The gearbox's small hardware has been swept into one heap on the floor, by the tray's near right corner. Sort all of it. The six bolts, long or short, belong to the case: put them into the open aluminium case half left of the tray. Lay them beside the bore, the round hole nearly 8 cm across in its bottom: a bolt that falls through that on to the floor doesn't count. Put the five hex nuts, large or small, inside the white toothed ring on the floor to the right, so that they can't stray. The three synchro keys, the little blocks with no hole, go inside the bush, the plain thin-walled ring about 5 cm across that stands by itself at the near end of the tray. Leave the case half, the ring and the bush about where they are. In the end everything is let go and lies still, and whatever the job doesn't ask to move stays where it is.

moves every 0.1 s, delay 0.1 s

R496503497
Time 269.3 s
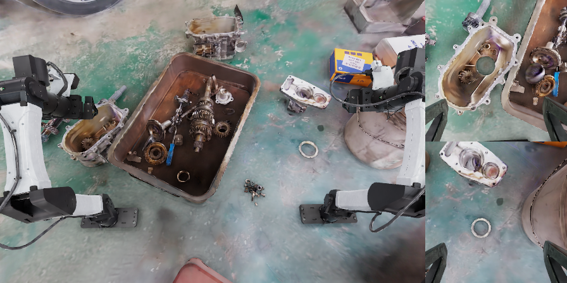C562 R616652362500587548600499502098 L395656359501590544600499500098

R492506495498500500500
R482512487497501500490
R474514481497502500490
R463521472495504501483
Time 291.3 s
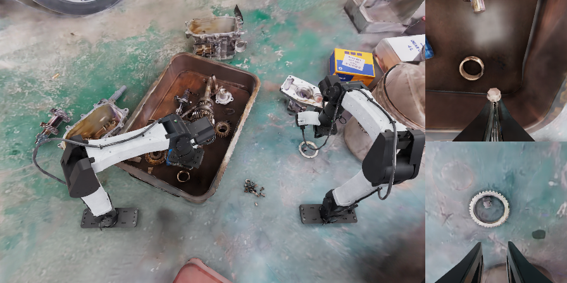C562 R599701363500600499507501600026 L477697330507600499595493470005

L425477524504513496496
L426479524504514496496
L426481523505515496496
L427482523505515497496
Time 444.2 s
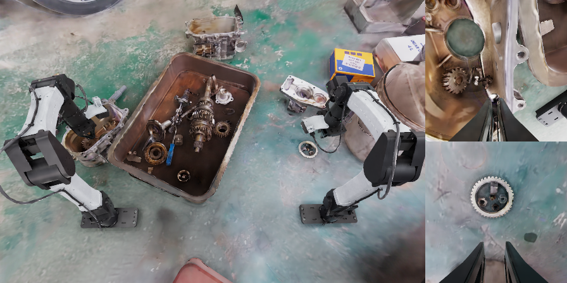C562 R605701362501600499478501597022 L386694358506600493575491435008

L473517502492492506493
L482528496488495505493
L488532492486497504493
L491535488484497503493
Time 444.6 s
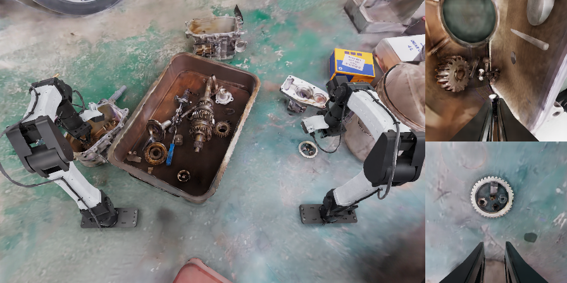C562 R605701362501600499478501597022 L379705356507597477579480442008

L492528493489498504493
L492523497495498505493
L492512502500498506493
L492505504502498506493
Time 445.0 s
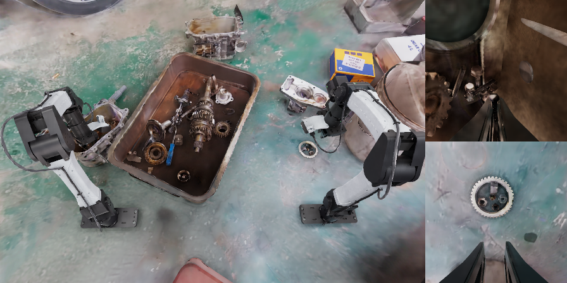C562 R605701362501600499478501597022 L379718352510592461579469446008

L492498506504498505493
L493494507504498505493
L493491507504499505493
L493491507504499505493
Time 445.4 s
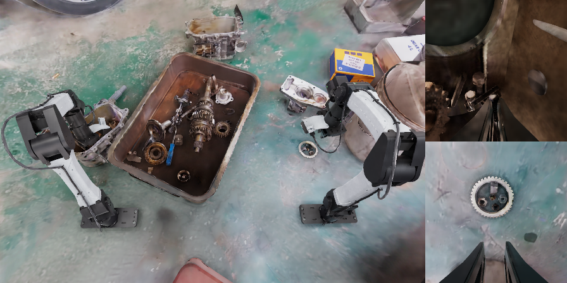C562 R605701362501600499478501597022 L379721352509591461579469447008

L493491507504499505493
L493491507504499505493
L494491507504499504493
L495492507504499504493
L496492508505499503493
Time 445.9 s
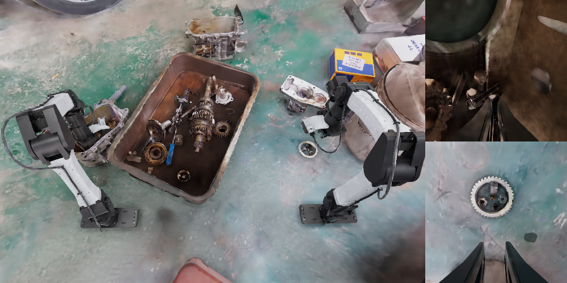C562 R605701362501600499478501597022 L379721352508591460580470448008

L496492507505499502493
L498492506504500501493
L498494504503500501493
L499498502
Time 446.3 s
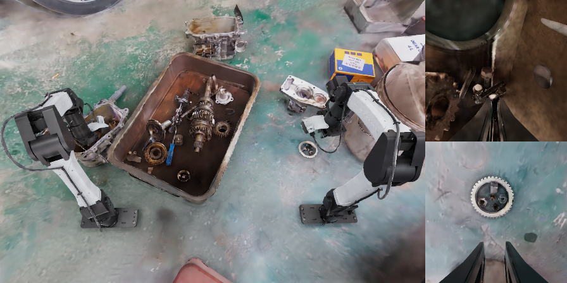C562 R605701362501600499478501597022 L378719353506593463581474447008

hold
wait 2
L500500500500500500514
L500500500500500500505
L500496500
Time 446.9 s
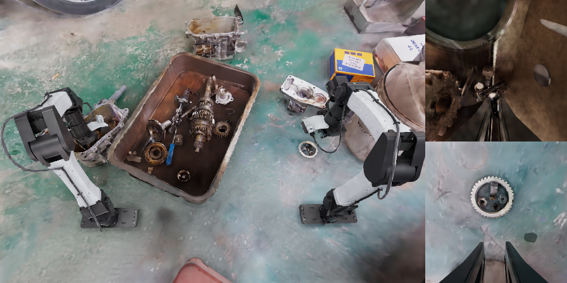C562 R605701362501600499478501597022 L378719353505593464581474447013

L500491500
L500479503504500500500
L500468504507500501500
L499456510514500501500
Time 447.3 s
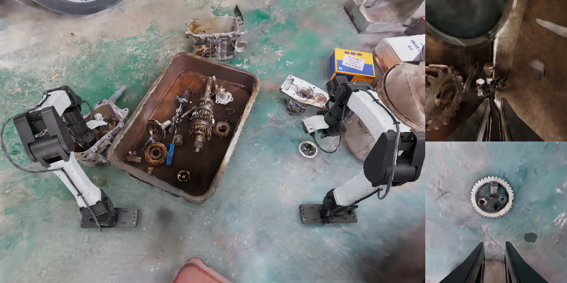C562 R605701362501600499478501597022 L377715354505594466581477446013

L499450514519500502500
L499451513519500501500
L502455511517501499500
L503466508512502498500
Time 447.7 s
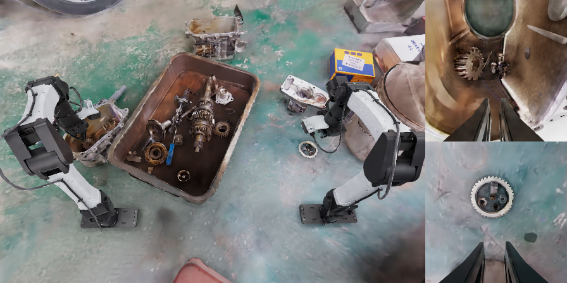C562 R605701362501600499478501597022 L375698359498599487583494444013

L504474507509502497500
L504483504506502497500
L504489503504502497500
L504494501502502497500
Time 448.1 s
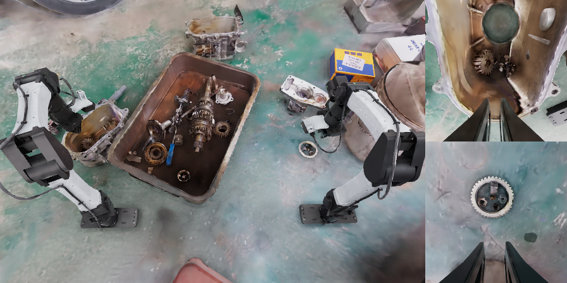C562 R605701362501600499478501597022 L375689362497600498583502444013

L504498500500502497500
L504499499500502497500
L504500499500502497500
L504500499500502497500
L504500498499502497500
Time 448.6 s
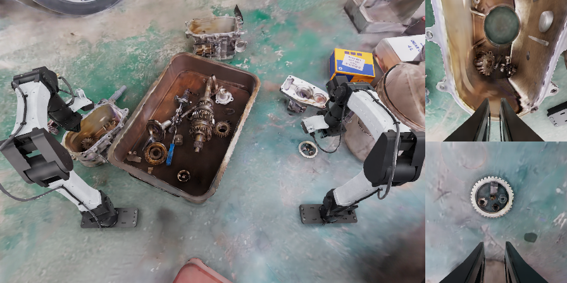C562 R605701362501600499478501597022 L375688362497600500582503443013

L503500498499501497500
hold
hold
hold
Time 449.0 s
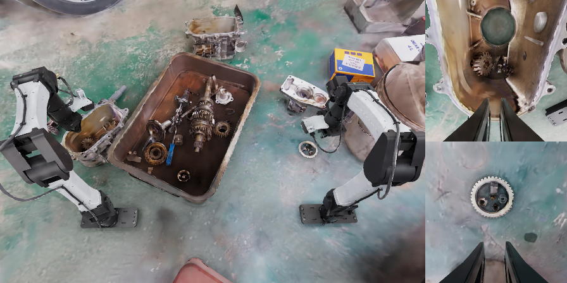C562 R605701362501600499478501597022 L376688362499600500582501442013

hold
hold
hold
hold
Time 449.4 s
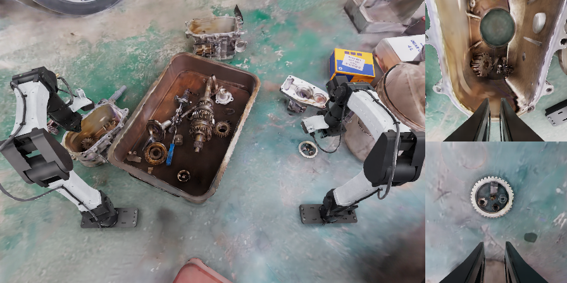C562 R605701362501600499478501597022 L376688362500600500582500442013

hold
hold
hold
hold
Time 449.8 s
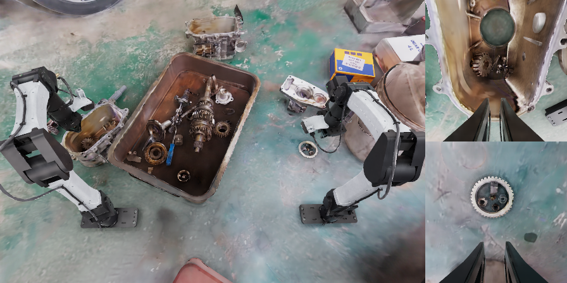C562 R605701362501600499478501597022 L376688362500600500582500442013

hold
hold
hold
hold
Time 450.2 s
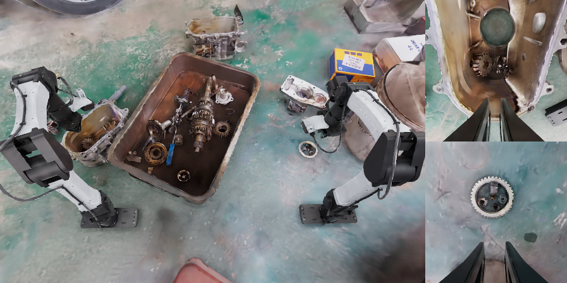C562 R605701362501600499478501597022 L376688362500600500582500442013

done
